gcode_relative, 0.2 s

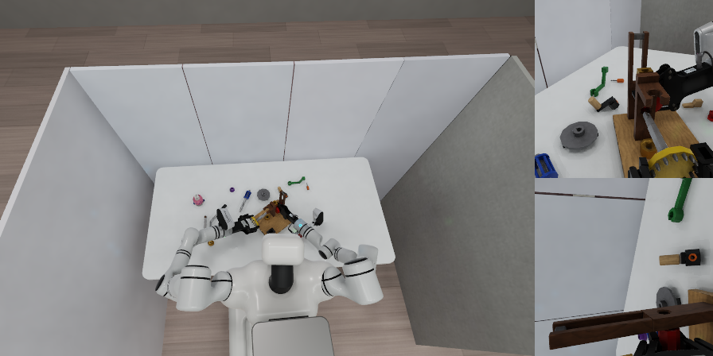R 417 -43 78, 75 61 -26, -21 -15 -96, 20. L 336 78 84, 38 -77 -51, -90 -44 0, 55. Camera -120 43 1356, 48 -3 -88, -4 -100 1

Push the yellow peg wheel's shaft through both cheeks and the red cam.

T1 G91 G1 X2.5 Y1.7 Z0.0 A0.0 B0.0 C0.0 S7.7
T2 G91 G1 X0.7 Y-2.1 Z-0.5 A-0.2 B0.2 C0.1 S13.3
